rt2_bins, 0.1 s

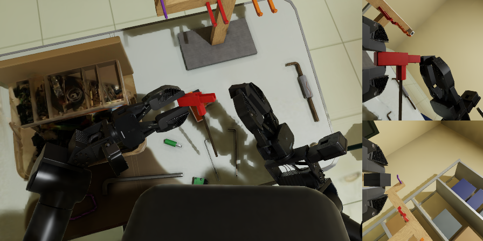R 318 -152 220, 85 38 35, 52 -63 -58, 22. L 343 -20 172, 24 -97 -6, -74 -15 -65, 24. Camera 156 24 780, 23 -5 -97, -23 -97 0

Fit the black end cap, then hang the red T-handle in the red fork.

0 127 129 130 129 126 130 255 128 128 128 128 128 128 255
